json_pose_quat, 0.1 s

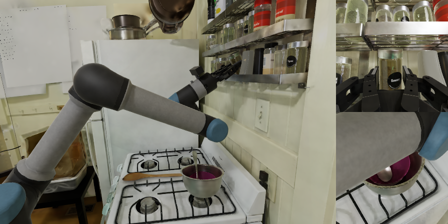R 783 21 540, 83 -24 51, -28 -96 0, 39. Camera 262 -520 517, 38 90 -22, 92 -40 -4
{"arm": {"position": [0.783, 0.021, 0.540], "rotation": [0.123, 0.491, -0.070, 0.859], "gripper": 0.039}}

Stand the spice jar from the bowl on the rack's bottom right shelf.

{"arm": {"position": [0.785, 0.022, 0.544], "rotation": [0.116, 0.541, -0.080, 0.829], "gripper": 0.000}}
